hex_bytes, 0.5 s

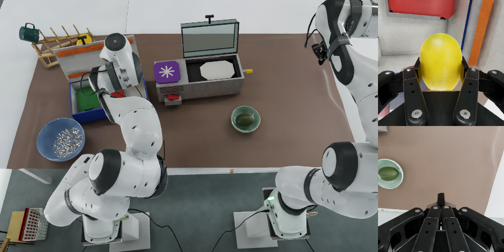R 489 788 658, 1 100 0, 99 -1 11, 0. L -266 994 755, -7 94 33, -32 -34 88, 52. Camera 1163, 0 90 44, 100 0 0

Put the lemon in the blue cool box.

800800800800800800FFF7EE7DA90B7CE7FC7EADCA
